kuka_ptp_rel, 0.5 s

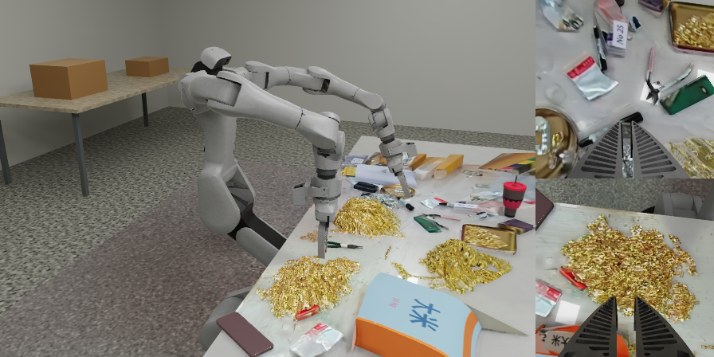R joints 32 -57 -135 -96 -27 57 45, 198 -300 131, 0 0 -100, -10 100 0, 29. L joints 1 61 101 -72 -116 47 25, 390 418 71, 39 4 -92, 10 -99 0, 13. Base. Camera 485 -1617 849, -31 89 -34, 94 33 0

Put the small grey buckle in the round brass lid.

R: GRIP(30.2)
L: PTP_REL {A1 3.92, A2 9.08, A3 -5.28, A4 1.35, A5 -2.43, A6 -0.68, A7 3.44}
L: GRIP(8.5)
